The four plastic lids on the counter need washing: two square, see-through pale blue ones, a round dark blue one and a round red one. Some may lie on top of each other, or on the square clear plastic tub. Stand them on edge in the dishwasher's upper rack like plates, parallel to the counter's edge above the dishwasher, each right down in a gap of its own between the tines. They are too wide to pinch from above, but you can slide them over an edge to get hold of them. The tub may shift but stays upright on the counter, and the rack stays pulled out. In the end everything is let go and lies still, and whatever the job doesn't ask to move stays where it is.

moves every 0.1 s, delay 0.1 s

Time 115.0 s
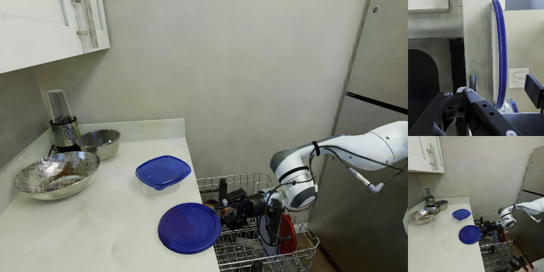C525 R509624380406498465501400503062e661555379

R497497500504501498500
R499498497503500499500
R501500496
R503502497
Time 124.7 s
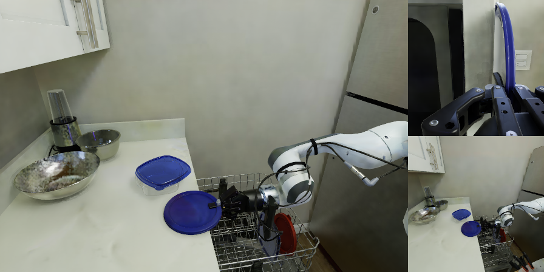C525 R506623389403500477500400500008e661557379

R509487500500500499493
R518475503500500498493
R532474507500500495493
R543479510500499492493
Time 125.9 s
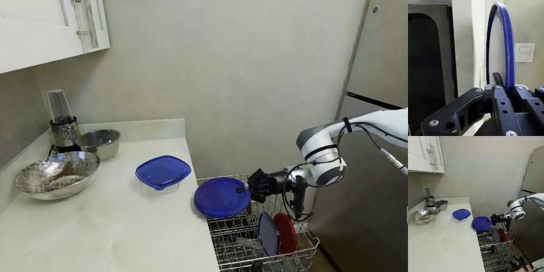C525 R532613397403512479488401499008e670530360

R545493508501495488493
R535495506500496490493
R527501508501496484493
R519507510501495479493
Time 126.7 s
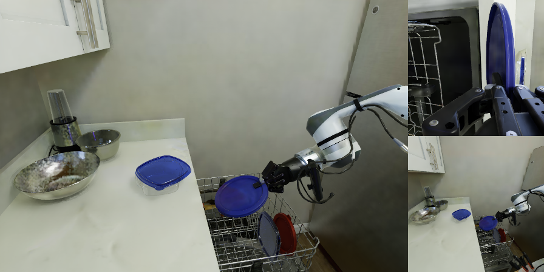C525 R545615403412540475459409497008e658511349

R503514524505495467493
R503514526505496467493
R505514529505497467493
R506513531506497468493
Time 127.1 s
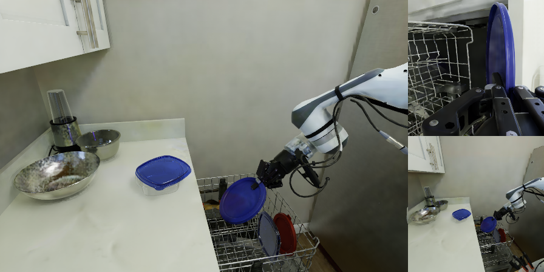C525 R545619407429564472435425493008e642503347

R506511532506498469493
R506509532506498470493
R506509532506499470493
R505510531505499471493
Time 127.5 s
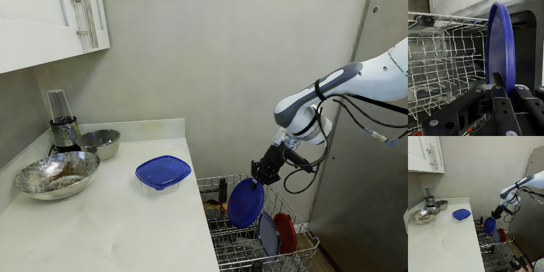C525 R547624413452584473416448487008e629501347

R504517529505499472493
R504524527504499472493
R504535523502499476493
R502545520501499479493
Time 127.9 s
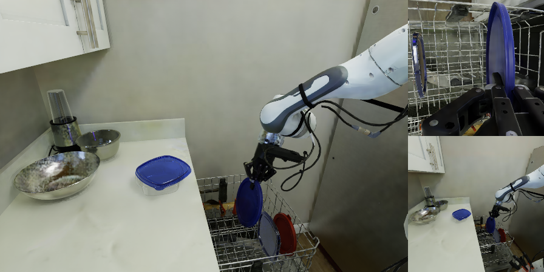C525 R548628419479595479405475483008e622503351

R501550517499499483493
R500542513498500488493
R500539512498500491493
R501535511499500492493
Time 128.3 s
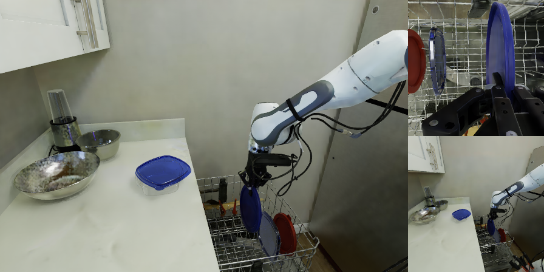C525 R548639421492597479402488483008e618508358

R502533510499500492493
R501530508499499493493
R500528507499499493493
R500525507499499494493
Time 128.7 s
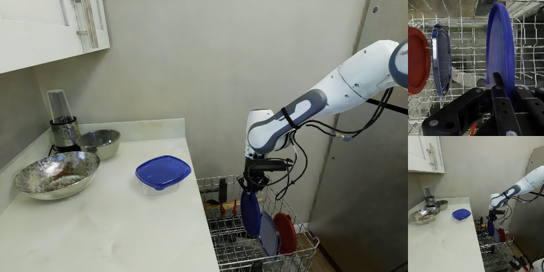C525 R548645422497598480402493482008e616511363

R500523506499500494493
R501522506499500495493
R502522506499499495493
R502522505500499495493
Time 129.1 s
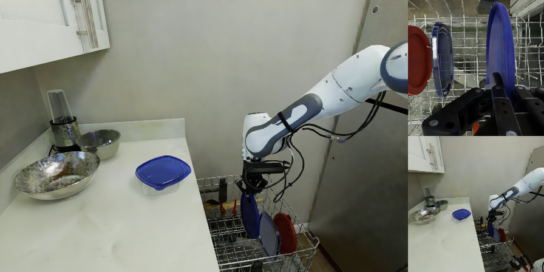C525 R548648423499598480402496483008e614514365

R502520505500499495493
R501517504499499496493
R501515504499499496493
R502514504499500497493
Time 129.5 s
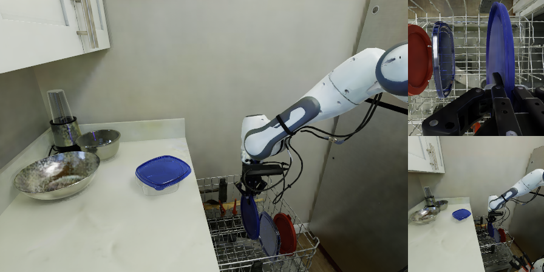C525 R548650423501598480402497482008e613515366

R503513504499500497493
R503513503499500497493
R501512502
R499509501
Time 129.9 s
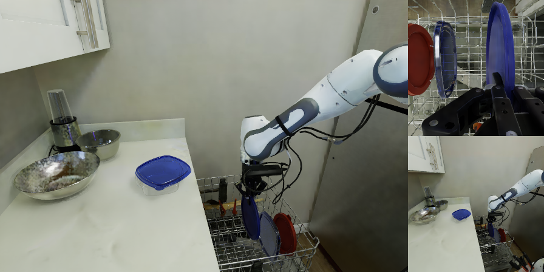C525 R549652424503598479402499482008e613516367

R499505501
hold
R501498501
R501497500
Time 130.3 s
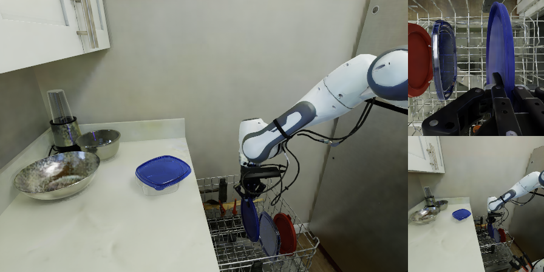C525 R548654425503598478402500482008e612518369

R501497499
R501498498
R501498498
R501498498
R501498498
R501498498
R501498498
R501498498
R501498498
R501499498
R501499498
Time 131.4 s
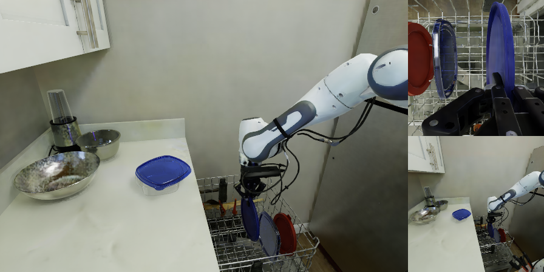C525 R549653425504598479402500482008e612518369

hold
hold
hold
hold
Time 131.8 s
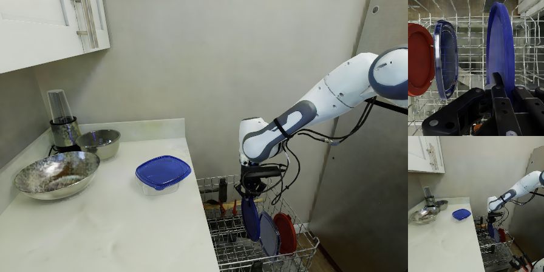C525 R549653424504598479402500482008e612518369

hold
R499514500
R499527500
R497541500
R494553503
R492551504
R490551505502500500493
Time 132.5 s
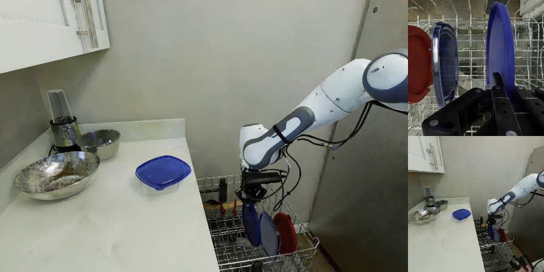C525 R550662422504597478402500482008e611521371

R489547508
R489542509
R489534510
R491530510
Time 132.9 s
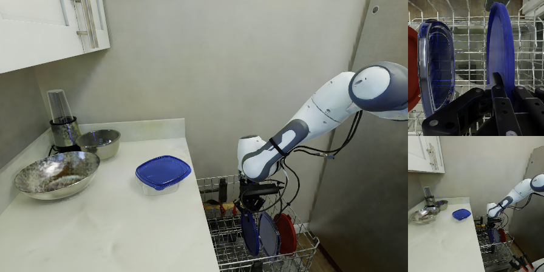C525 R548672421505597478402501482008e609527375

R493527510
R494526510
R495525509
R495524508
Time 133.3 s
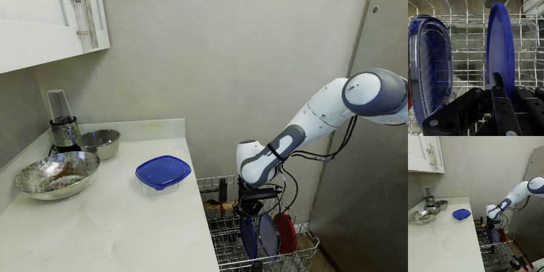C525 R548676422505597478402501482008e607530377

R495523508
R494523508
R494522508
R494520508
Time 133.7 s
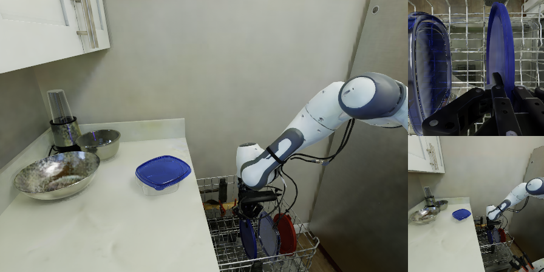C525 R548680422505597478402501482008e607532378

R495517507
R495514507
R496513507
R496512507
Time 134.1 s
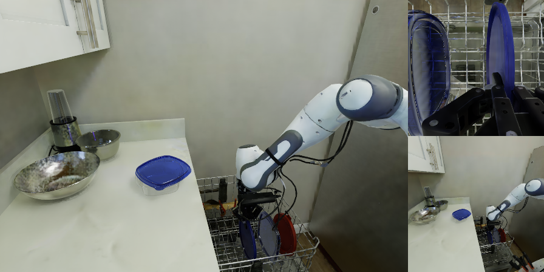C525 R548681422505597478402501482008e606534379

R496512507
R496512505
R497509504
R498505502
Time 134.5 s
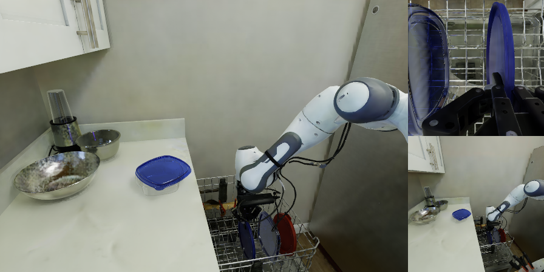C525 R547684423504598479402501482008e606535380

R499501502
hold
hold
hold
R501500500500500500527
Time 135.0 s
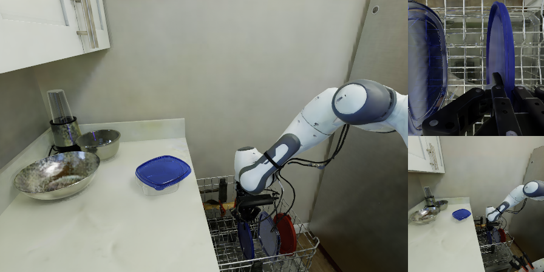C525 R546684424504598480402501482008e605536380

R501500500500500500527
R501500500500500500526
R501499499499500500517
R500499498499500500507
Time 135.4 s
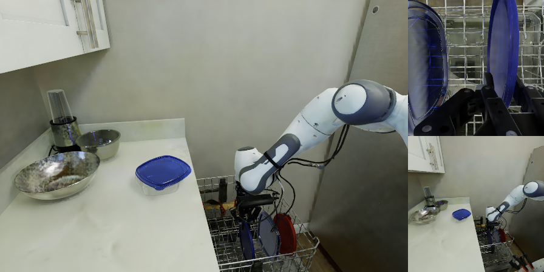C525 R547684424504598480402501482035e605536380

R500499498
R500499498
R500499498
R500499498
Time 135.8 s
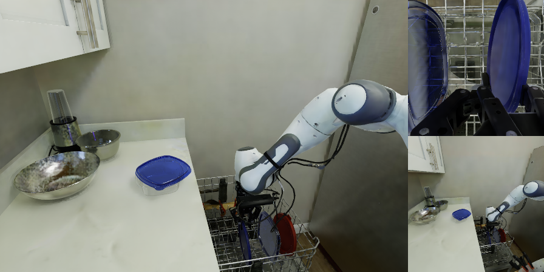C525 R547684424504598480402501482034e605536380

R500499498
R500499498
R500499498
R500475498
R500451498
R495431498500501506500
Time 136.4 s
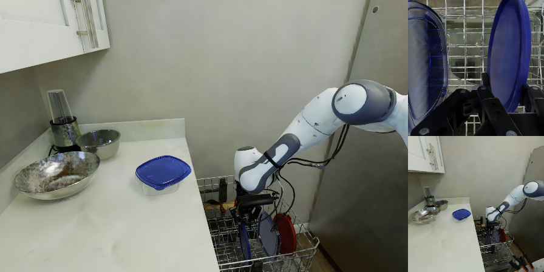C525 R546682424504598479402501482034e607534379

R492419497501503511500
R490427492502504517500
R490440488503506521500
R488453486504507524500
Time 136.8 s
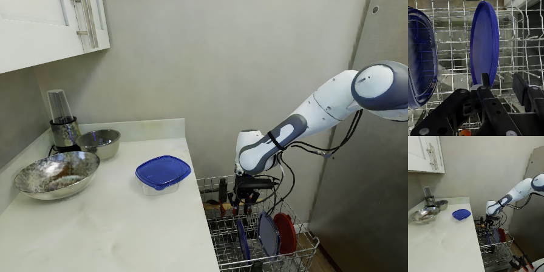C525 R539661425489597480402487487034e613524374

R486461486505507526500
R485464488505507526506
R484463490505508526506
R483463491506508526506
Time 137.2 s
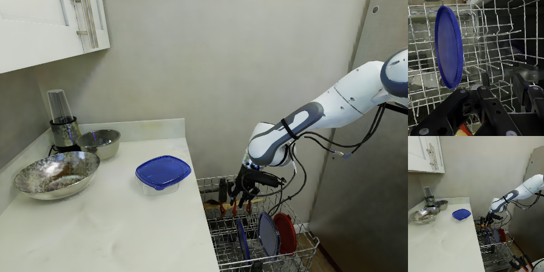C525 R532650423462591484408461493041e624519371

R482463493506509526500
R480464493506509527500
R478465495505509527500
R477465496505509528500
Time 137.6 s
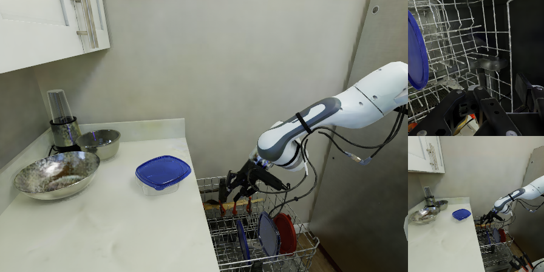C525 R526639420440580491420440498041e638521370

R476464497505509529500
R475462498504510530505
R475461498504510530505
R475460499504510531506
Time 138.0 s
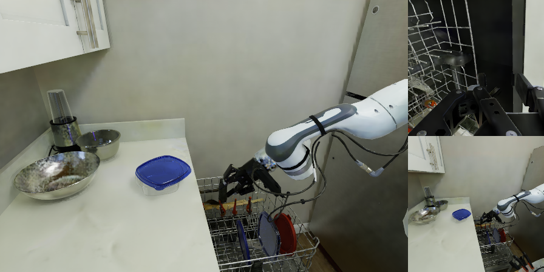C525 R518629419421562498438421501046e652534374

R475459500504510531500
R475458500505511531500
R475456501505511531500
R471457502505511532500
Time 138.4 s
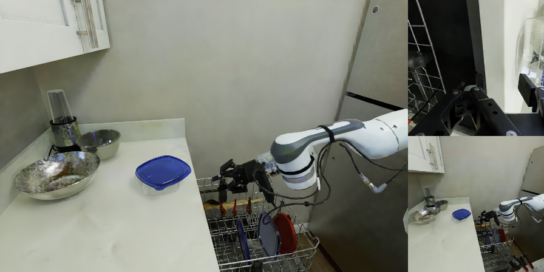C525 R510620417408539506461408503048e662556378

R468458504505511532500
R469467508504510527500
R471477511503509521500
R474486514502508515500
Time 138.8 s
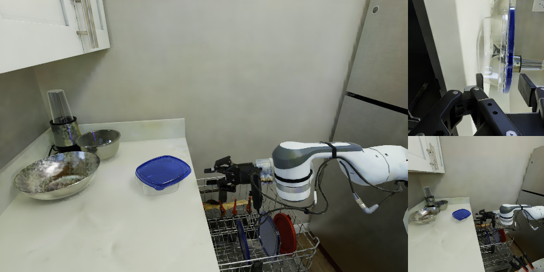C525 R501611415402514512486401502048e663582379

R478492516502507510500
R483497514501506507500
R487500512500505504500
R490499511500505503500
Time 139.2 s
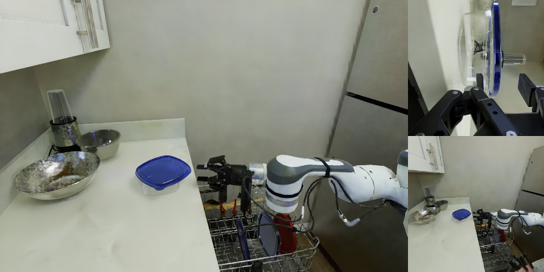C525 R495609417401504516496400500048e658594380

R491497512500505503500
R492497511500504504500
R492498510500504504500
R495499509500504503500
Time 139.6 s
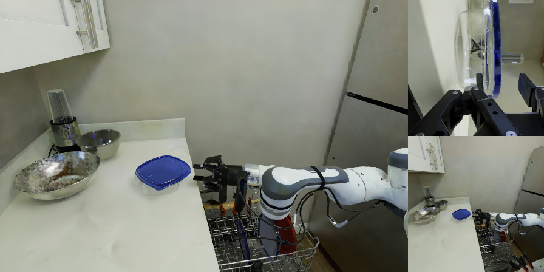C525 R492608418401502517498400500048e654595382

R497499509500504502500
R500497508500504502500
R502496507501503501500
R503496507501503501500
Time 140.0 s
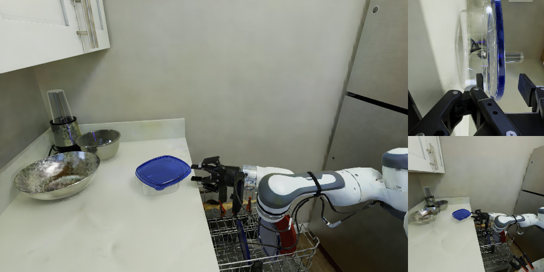C525 R490609418402501517499400501048e651595382

R503496506501503501500
R502497505
R501499503
hold
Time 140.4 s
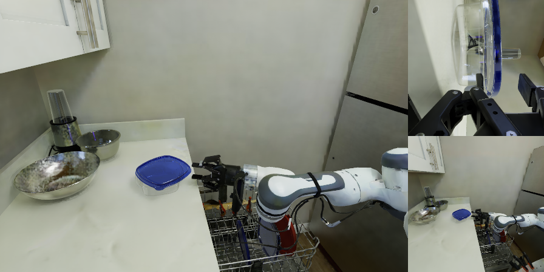C525 R491608420402499520501400500048e651595382

hold
hold
hold
hold
hold
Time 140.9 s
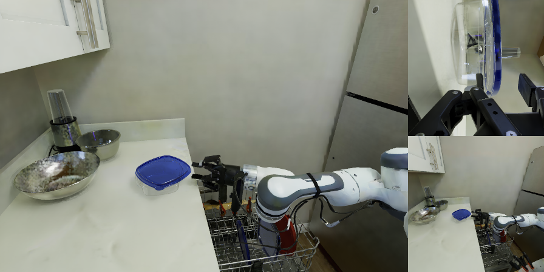C525 R491608420402500520501400500048e651595383

hold
hold
hold
hold
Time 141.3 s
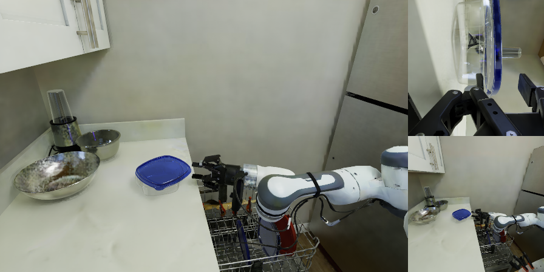C525 R491608420402500520500400500048e651594383

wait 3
R496500501
R493500502
R490500503
R489500506
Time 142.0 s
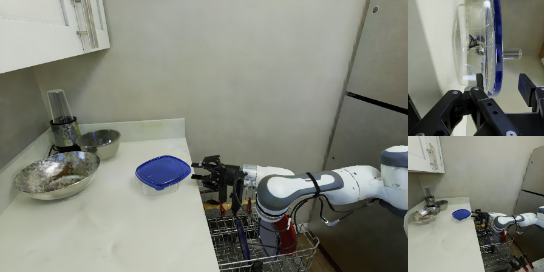C525 R490609420402501519499400500048e650594383

R488499508
R488498509e485496506
R489497509e485495506
R492497508499501501460
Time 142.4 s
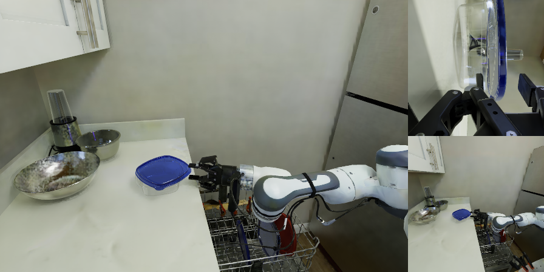C525 R487608421402500519500400500048e647593384

R495500506500501500460
R498501505500501500460
R500502504500500500465
R501502504500500500474
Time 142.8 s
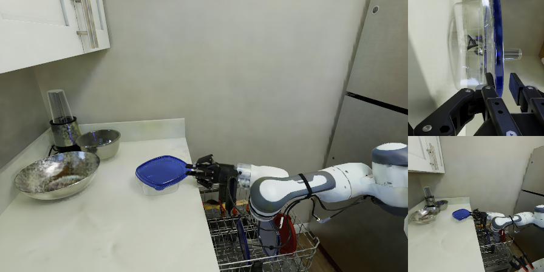C525 R486608421402500520500400500016e645593385

R501503504500500500485
R500503503500500499489
R500503502500500499489e499500500
R499503500500500499489
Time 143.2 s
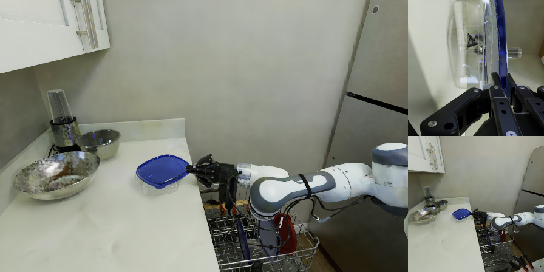C525 R486608422402500520501400500011e645593385

R499503500
R499502500
R499502500
R499502500
R500502500
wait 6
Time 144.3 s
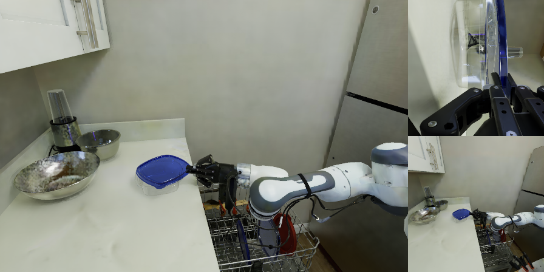C525 R486608423402500520500400500011e645592385

hold
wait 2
R509488500
R518476502499499499490
R532474504499498498490
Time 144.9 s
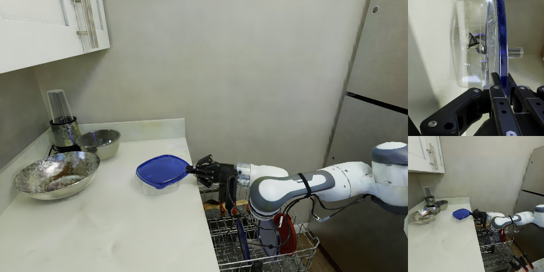C525 R487608423402501520499400500011e647590385

R544474506498498497490
R553478506498497496490
R543484503497498497490
R542484502497498498490
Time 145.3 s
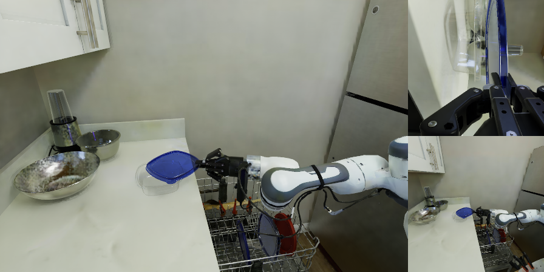C525 R499604426402506519494400500011e657585382

R541482501498498498490
R544479502498497498490
R536479502
R539478503499498499490
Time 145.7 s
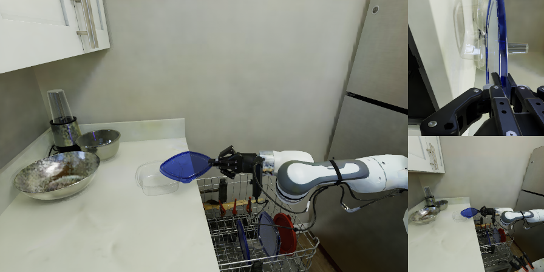C525 R510604428402512516489401502011e669583376

R541477504499498499490
R545476505499498499490
R537477505
R539476506500499501490
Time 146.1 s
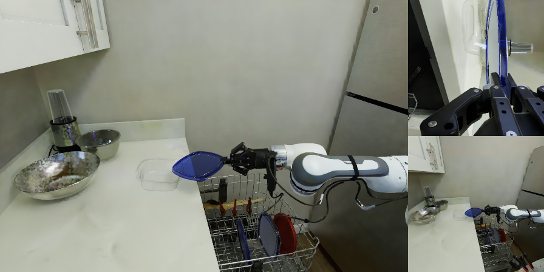C525 R521603429402517514483402504011e678582368

R540475506500499501490e529501467
R545472508500499501490e529498465
R536473507
R539475506502499499490
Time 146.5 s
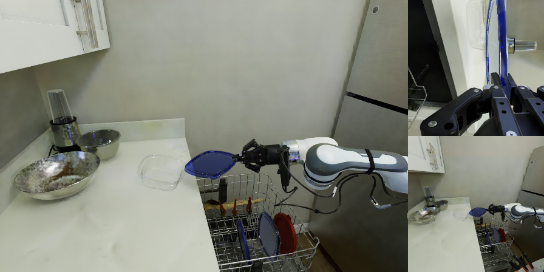C525 R532601431403520512481402507011e686581360

R541478506502498497490
R544479508502497495490e521475471
R535487508501495489490e512455483
R523496507500493483490
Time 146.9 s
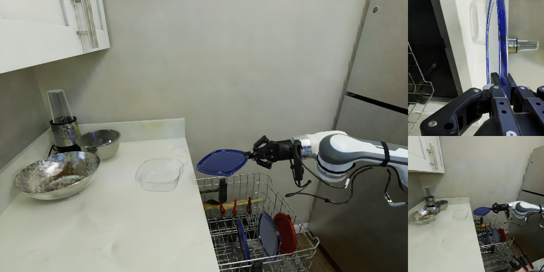C525 R543599432403524508476403509011e691576354

R509504506500491478490
R500508507499490475490
R495510510498490474490e470429525
R494511512498491473490
